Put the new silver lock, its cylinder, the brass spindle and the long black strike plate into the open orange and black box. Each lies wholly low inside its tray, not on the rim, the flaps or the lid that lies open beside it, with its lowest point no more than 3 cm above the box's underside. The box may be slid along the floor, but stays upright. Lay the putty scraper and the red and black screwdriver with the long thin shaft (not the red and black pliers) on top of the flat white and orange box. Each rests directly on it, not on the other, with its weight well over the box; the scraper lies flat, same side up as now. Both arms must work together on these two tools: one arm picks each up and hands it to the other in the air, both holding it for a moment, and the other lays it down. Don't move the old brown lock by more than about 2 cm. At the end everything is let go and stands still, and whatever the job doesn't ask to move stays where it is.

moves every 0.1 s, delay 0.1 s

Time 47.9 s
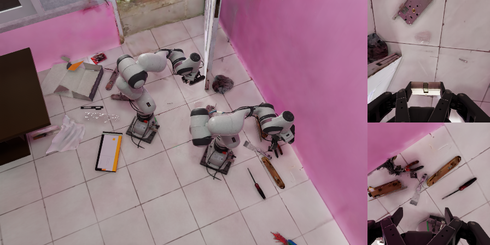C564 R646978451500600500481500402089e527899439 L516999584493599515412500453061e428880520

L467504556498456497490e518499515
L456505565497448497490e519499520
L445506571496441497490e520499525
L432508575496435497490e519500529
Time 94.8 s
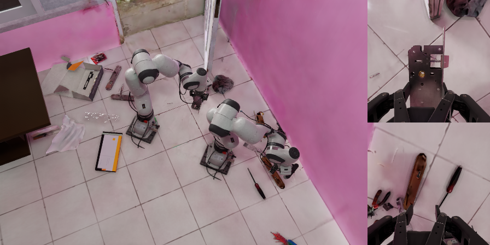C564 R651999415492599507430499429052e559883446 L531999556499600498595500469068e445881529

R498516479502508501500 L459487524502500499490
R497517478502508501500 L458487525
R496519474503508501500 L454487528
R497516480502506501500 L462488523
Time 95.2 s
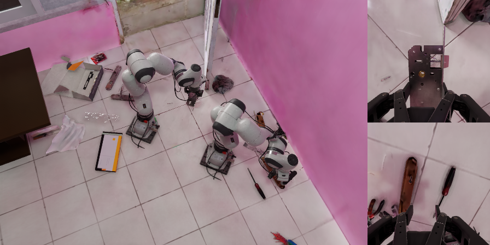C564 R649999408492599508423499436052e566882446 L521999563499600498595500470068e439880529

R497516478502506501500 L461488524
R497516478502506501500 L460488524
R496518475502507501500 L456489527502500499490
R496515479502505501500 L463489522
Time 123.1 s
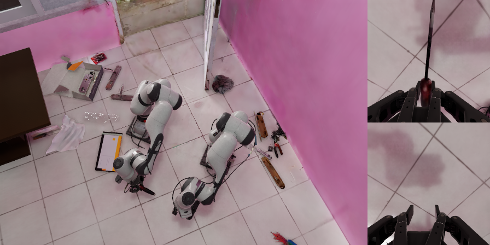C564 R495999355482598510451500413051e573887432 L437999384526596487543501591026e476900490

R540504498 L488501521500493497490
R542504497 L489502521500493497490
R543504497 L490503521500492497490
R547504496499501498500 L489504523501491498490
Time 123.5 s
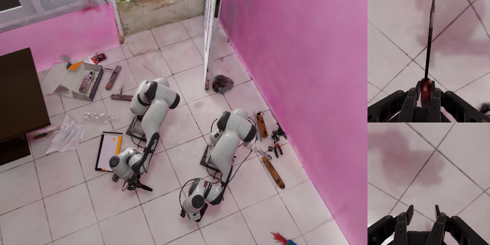C564 R507999352481598510450500413051e575886434 L432999388527596489534501594026e472897491

R539504498 L492503520501493498490
R540504498 L491503520501492498490
R541504498500501499500 L490503521500491498490
R547505496 L488504523500490498490
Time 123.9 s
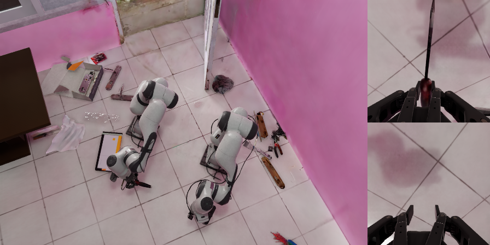C564 R518999349481598510450499414051e576886436 L429999392528596492525501597026e470896491

R540504498 L491503520500493497490
R541504498 L491503520501493497490
R542504498502501499500 L490504521501492497490
R546505497 L489504523501490498490e484490505
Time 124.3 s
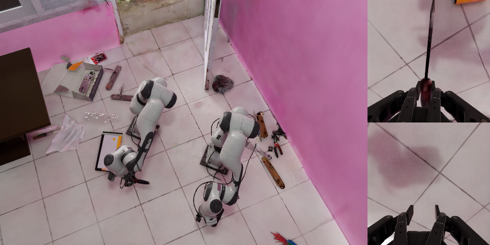C564 R528999346481598509450498414051e578885436 L425999396528596494517501598026e468895491

R539504499 L492504520501493498490e485491505
R540504498 L492504520500493497490
R541504497 L492504520500492497490
R546504496502502500500 L489505522500490498490
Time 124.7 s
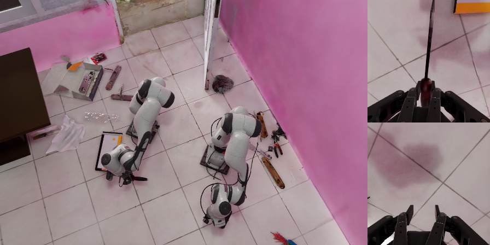C564 R541999343481598509450498414051e581886436 L421999401529596498507500600026e464893491

R537503497502502500500 L491505519500493498490
R539503497502502501500 L491505520500493498490
R540503497502502501500 L491505521501492498490
R545503497503503500500 L489506523501490498490
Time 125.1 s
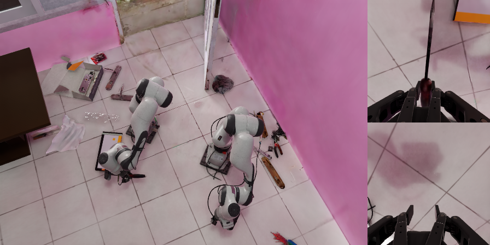C564 R553999342480598509449498414051e585886436 L418999404529596500498501600026e461892491

R537502498503502500500 L492505519501492498490
R538502499503502501500 L492505520501492498490
R539503501502502501500 L492506520501492498490
R545504502502502501500e514504498 L490507523501490498490
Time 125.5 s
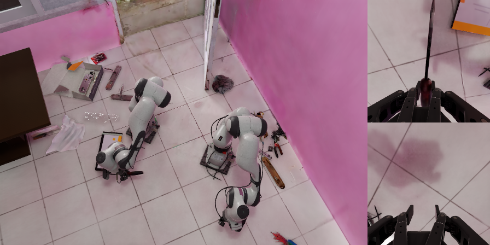C564 R564999340480598510449499414051e589887435 L414999408529596503490500599026e459892491

R537503502502502501500 L493506520501493498490
R538503503502502501500 L493506520501492498490
R539502505502502501500 L493506521501492498490
R545503506503503501500 L491507522501490498490
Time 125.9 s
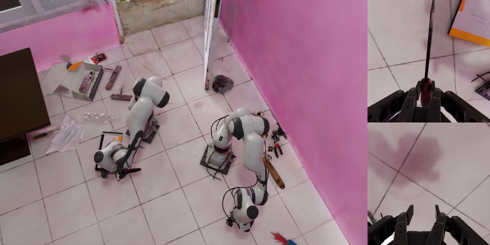C564 R577999340479597511448498414051e592888435 L410999412528596506479500598026e457891490

R537502505503502500500 L493506520501493498490e488494505
R539502506502502501500 L493506520501492498490e487494505
R539503508502502501500 L493506520500491498490
R544503510502502501500 L491507521500490498490
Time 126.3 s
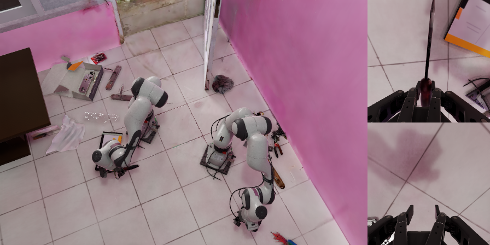C564 R587999341479597511448499415051e595889435 L406999416528596509471499596026e455890491

R537503509502502501500 L494507518500493498490
R537503511502502501500 L492508519500493498490
R538503514503503501500 L491508519500492499490
R542503517503503501500 L489509521500490499490
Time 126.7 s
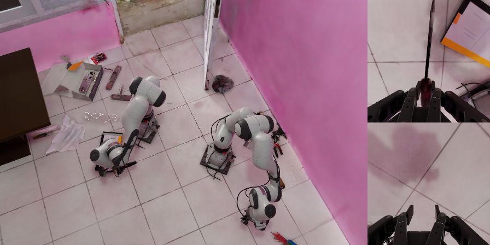C564 R600999344479597512447498415051e599890436 L403999421528595512462500592026e452889491

R534502514503502501500 L492508517500492499490
R533503519 L492509518500492499490
R532503524502502501500 L491509518500491500490
R536503530502502501500 L490510520500490500490
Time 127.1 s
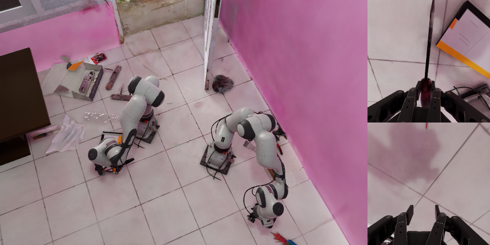C564 R611999348478597513447499416051e602891438 L399999425527595514453500588026e450889491

R529503527502502501500 L493510517500492500490
R528504532502502500500 L492510517500492500490
R527504535503502500500 L490510517500492500490
R530504540503503500500 L488511519499490500490e488495505
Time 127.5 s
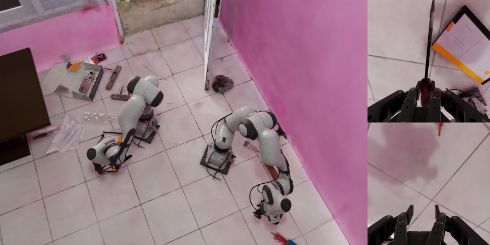C564 R621999353476596513446498416051e605891440 L396999429526595518445500583026e449888491

R525502535503502499500 L491510515499492500490e489496506
R526501539503502499500 L491511516499492500490
R525501542503502499500 L491511516499491500490
R527501547503503498500 L489512518499490500490
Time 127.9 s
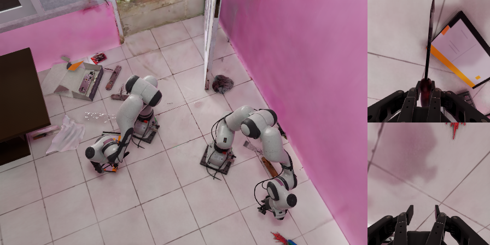C564 R628999360475596513446497416051e606891442 L392999433525595520438500579026e447888492

R522500541503502498500 L492511515499492500490
R521500543503502498500 L492511515499492500490
R521500544503502498500 L491511516499491500490
R523500549503503499500 L489512518499490501490
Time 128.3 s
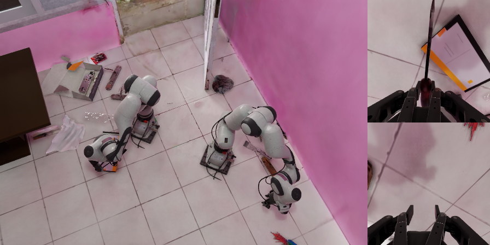C564 R637999370475596514445497417051e606890446 L388999438523595522431500572026e445887492

R518500541503502499500 L492511515500492501490
R518500544503502499500 L492511516500492501490
R516500546503502499500 L491511517500491500490e491496506
R518501551503503499500 L489512519499490500490e489496507
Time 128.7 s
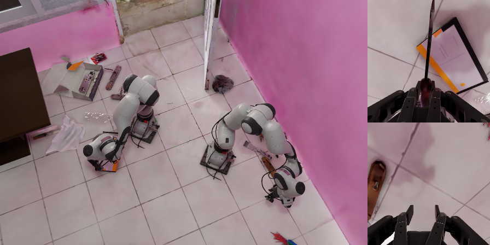C564 R643999379474596514445497417051e606889448 L385999441521595524425500566026e444887492

R514500544503502498500 L492511515499492500490
R513500546502502498500 L492511515499492500490
R512500547502502498500 L492511516499491500490
R513501552502503498500 L490512518499489500490
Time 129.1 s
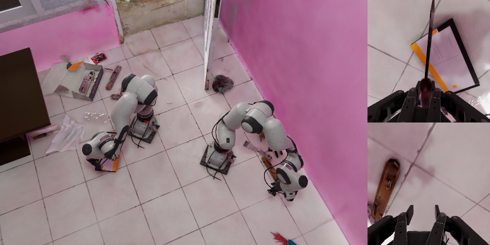C564 R649999391473595516444498417051e605888451 L380999446518595526419500558026e441886493

R511501543502502498500 L493511515499492500490
R509502545502502498500 L492511516499492500490
R508502546502502498500 L491511516499491501490
R508503552502502498500 L489511518499489501490
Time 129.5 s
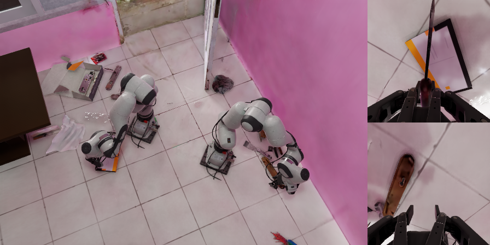C564 R653999402473595517443498418051e603887453 L377999449516595528414500550026e440886494

R507501544502502498500 L492510516499491501490
R505501546501502498500 L491510517499491500490
R503501547501502498500 L490510518499491500490
R502502552502503498500 L488511520499490500490
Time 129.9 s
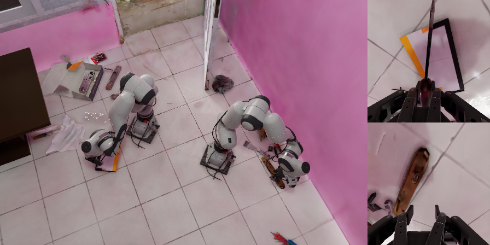C564 R656999414472594517443498418051e602886455 L373999453513595529409500541026e438886494

R501501544502502498500 L491510516499492500490e491497508
R499501546502502498500 L491510517499492500490e490496509
R497501547502502498500 L491510517498491500490
R495502553502502498500 L490511518498490500490
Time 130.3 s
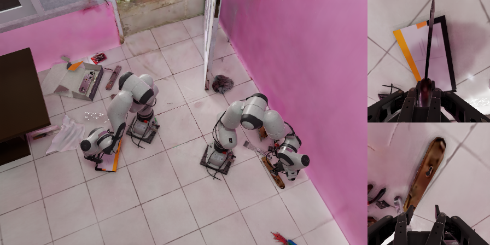C564 R657999425472594518442498418051e600885457 L369999457510595531406500533026e436885495

R495501544502502498500 L493511515498492500490
R493501546502502498500 L493511516499492500490
R491501547502503499500 L491511516499491500490
R489501550502503499500 L490511518499490501490
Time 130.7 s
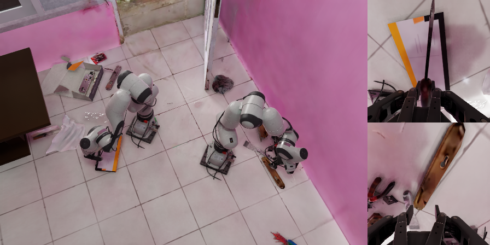C564 R657999437472594518442498419051e598884459 L366999461508595531403500524026e434885497

R490501543 L492510515499491501490
R489500539 L495510514499492500490
R488500533 L496510513499493500490
R488499530502502498500 L496509512499494500490
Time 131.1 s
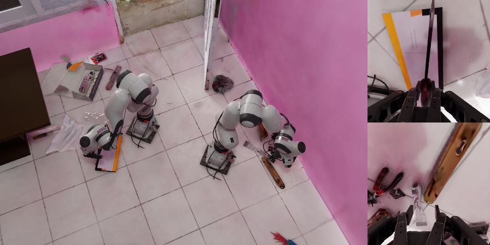C564 R655999448471594519441498419051e596883460 L362999465505595532401500516026e433885497

R488499528502502498500 L496509511498495500490
R490498525 L498509509498496500490
R491498522 L499508508499496501490
R492498519 L500508508499497501490
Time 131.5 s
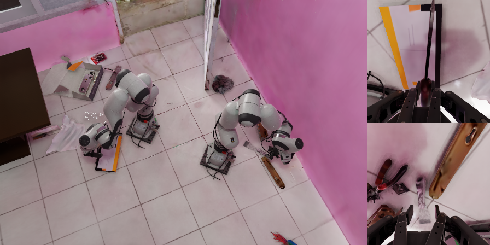C564 R653999454471594519441498420051e594883461 L360999467504595532401501511026e432885498

R493498518 L500508507499497501490
R493499517 L500508508499497501490
R493499518 L500508508499497501490
R493499515 L501507507
